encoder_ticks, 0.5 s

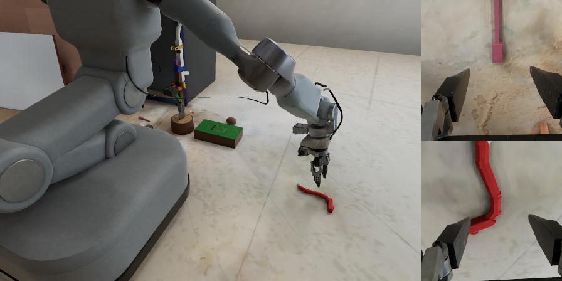R joints -83 30 29 59 -36 4 -52, 172 -751 80, -4 -27 -96, 96 -28 4, 63. L joints -25 -61 130 -80 -50 14 15, 408 306 73, 3 4 -100, -99 12 -3, 63. Camera -670 -640 755, 76 33 -56, 40 -92 0
1103,2395,2382,2719,1639,2089,1461,63,1763,1350,3523,1135,1478,2210,2224,63

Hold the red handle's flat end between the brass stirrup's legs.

1161,2402,2356,2662,1631,2109,1439,63,1763,1350,3523,1135,1477,2210,2224,63
